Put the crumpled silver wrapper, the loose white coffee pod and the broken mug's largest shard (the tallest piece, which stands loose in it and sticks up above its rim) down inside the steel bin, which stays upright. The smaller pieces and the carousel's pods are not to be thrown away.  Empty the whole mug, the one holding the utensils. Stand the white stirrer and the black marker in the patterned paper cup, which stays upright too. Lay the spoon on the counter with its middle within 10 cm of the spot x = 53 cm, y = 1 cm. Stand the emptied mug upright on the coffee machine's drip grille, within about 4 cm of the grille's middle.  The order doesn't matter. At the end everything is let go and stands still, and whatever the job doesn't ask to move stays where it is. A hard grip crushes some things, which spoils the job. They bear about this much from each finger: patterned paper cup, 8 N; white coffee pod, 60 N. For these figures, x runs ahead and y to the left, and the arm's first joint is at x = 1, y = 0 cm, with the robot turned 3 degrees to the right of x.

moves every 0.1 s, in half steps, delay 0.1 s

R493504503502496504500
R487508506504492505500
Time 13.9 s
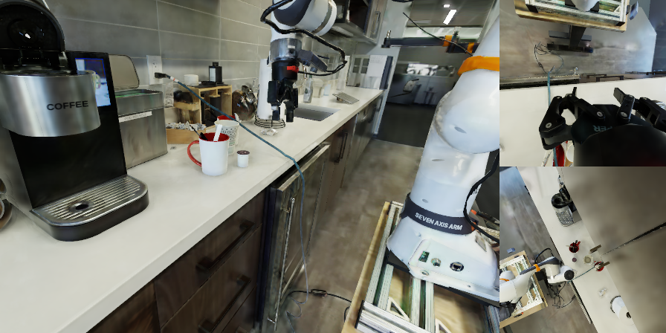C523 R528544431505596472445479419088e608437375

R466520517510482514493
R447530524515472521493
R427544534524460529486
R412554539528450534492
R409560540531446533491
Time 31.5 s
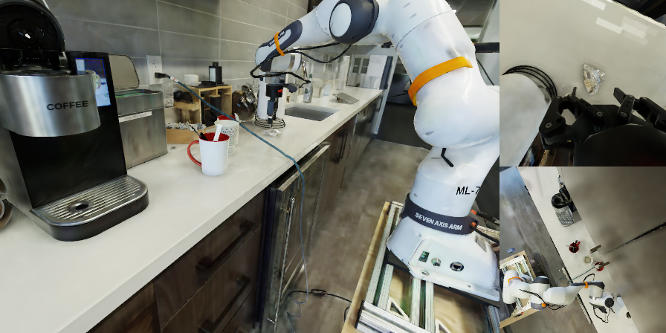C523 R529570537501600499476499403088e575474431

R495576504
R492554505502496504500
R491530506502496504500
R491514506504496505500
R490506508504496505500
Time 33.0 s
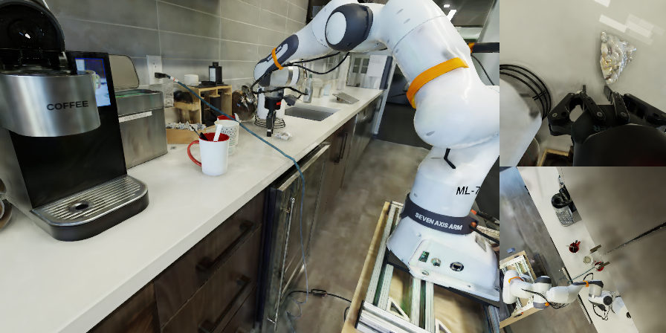C523 R529583538500600501478501402043e574478433

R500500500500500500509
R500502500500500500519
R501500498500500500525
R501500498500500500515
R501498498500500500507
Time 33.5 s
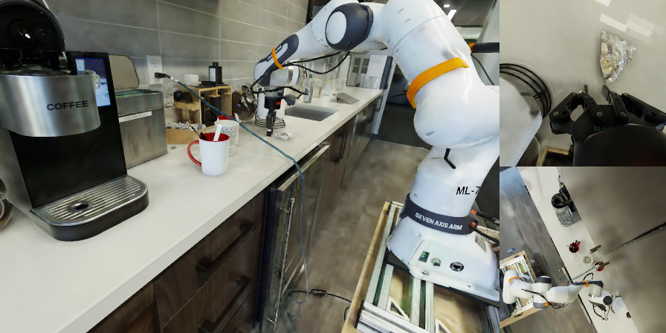C523 R528582538500600501479501402044e574478433

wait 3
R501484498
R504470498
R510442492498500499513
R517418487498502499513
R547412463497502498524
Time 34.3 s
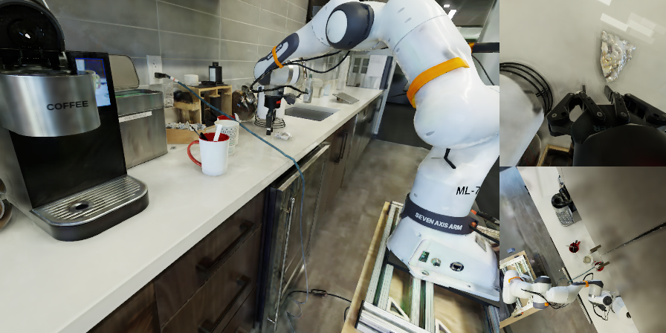C523 R528580539499600502479502402054e574476432

R576416439495504497515
R596432421493504496524
R607446411493504496516
R589460421495502497512
R568470436
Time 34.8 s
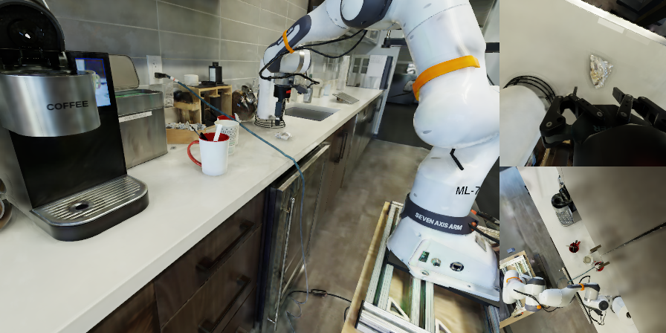C523 R537569534499600501477501403084e579466426

R544480456
R527488472
R518490483
R514492492
R512490496
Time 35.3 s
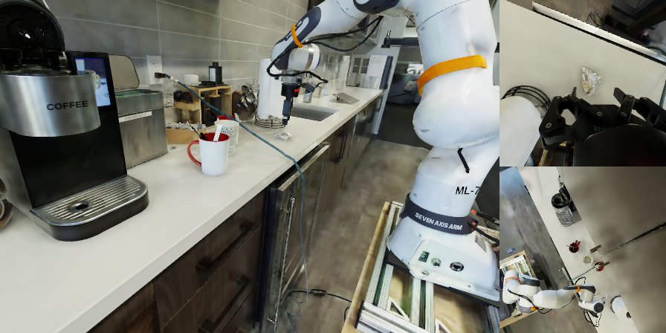C523 R544567526499600499477499403088e583458421

R511488497
R511488497
R508492498
R506496499
hold
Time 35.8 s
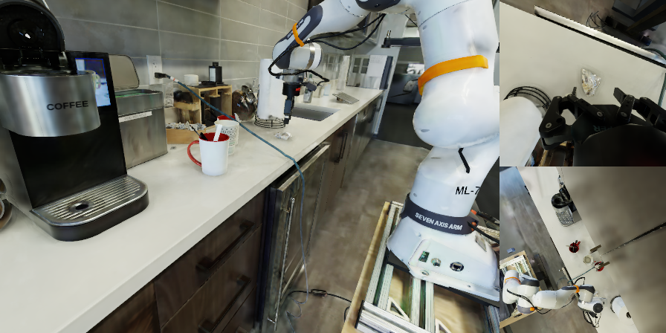C523 R545565526500600500477500403088e584457420

hold
hold
hold
hold
hold
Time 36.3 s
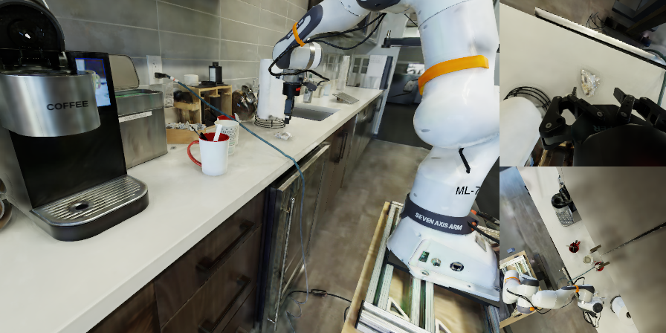C523 R546565525500600500477500403088e583457420

hold
R499512502
R498524503
R496550502498502499500
R494574506
R493590507
R492596509499504502500
R490578508
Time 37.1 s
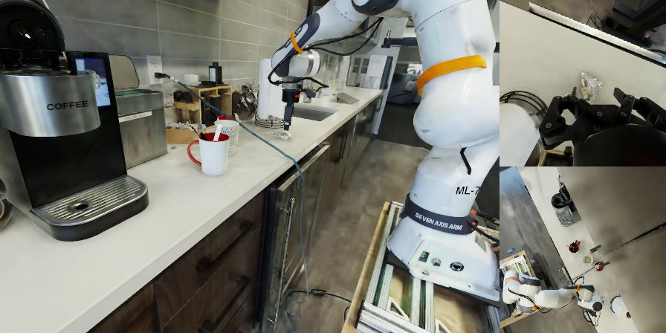C523 R546574525501600500477500403088e582460422

R489558507
R487532506500504504500
R485516505499504506500
R485506505499504506500
R485506505499504506500
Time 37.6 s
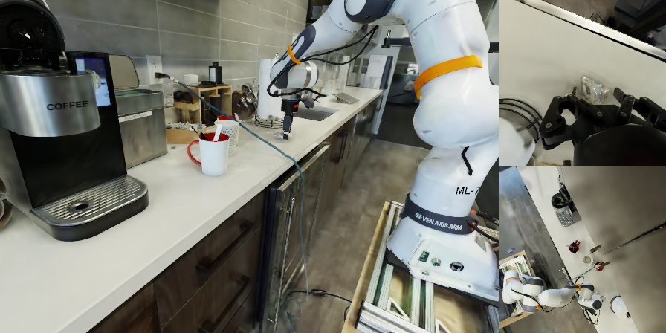C523 R547582526502600500477501403088e580463425

R486506503499504506500
R486506503499504506500
R488506504498502503460
R491506504499502502460
R494504506499502502460
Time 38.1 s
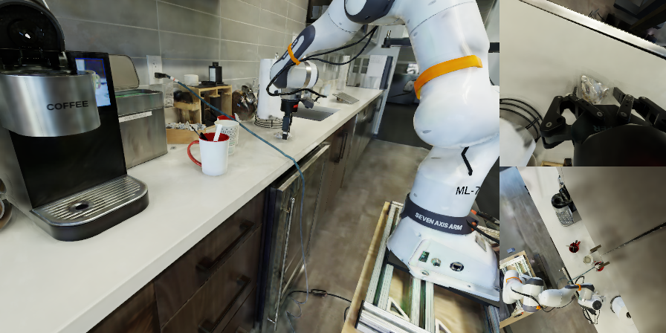C523 R546582525501600500476500403081e580463425

R496502507499502502460
R499500506500500500460
R501500506500500500460
R502500501498500499460
R501502498498500499460
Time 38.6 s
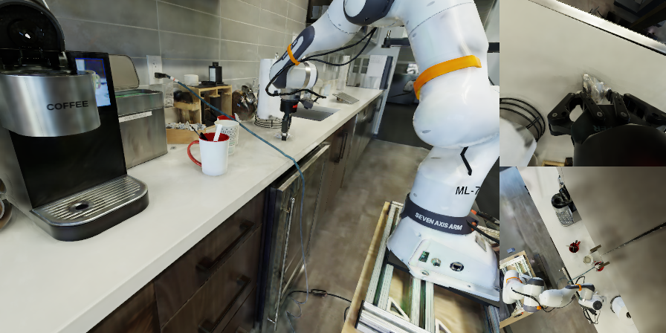C523 R545583527500600500475500403047e580464425

R502488497498500499460
R502474497
R497444493
R493416489498500499490
R465392469501502506490
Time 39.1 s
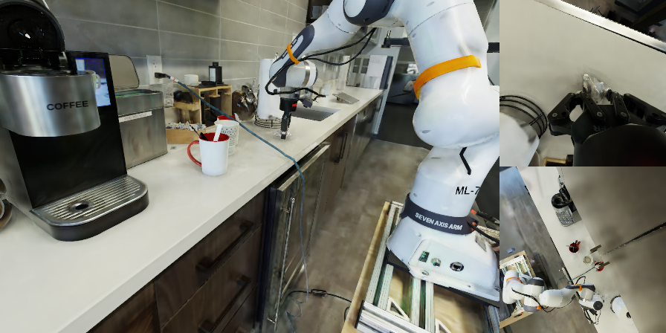C523 R544582528499600500475500403047e580464426

R439378450504504509490
R407378426505506515490
R388384404506508518490
R380392390506508520490
R381400385508508521490
